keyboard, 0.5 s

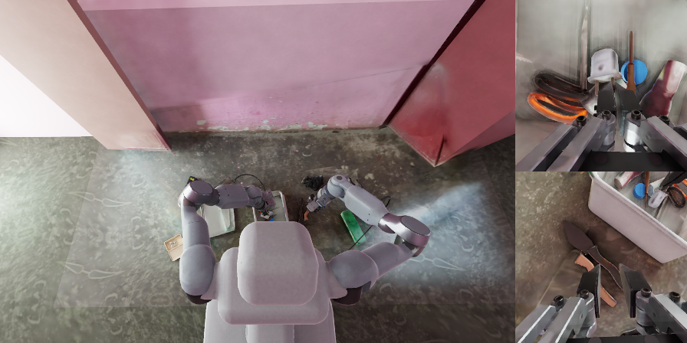R 248 1380 410, -34 94 -7, -68 -19 70, 21. L 30 1507 413, 26 96 -6, 40 -17 -90, 3. Camera 1550, -2 91 42, 100 2 0

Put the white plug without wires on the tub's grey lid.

R> x2 L> r12 i1 l1 x3
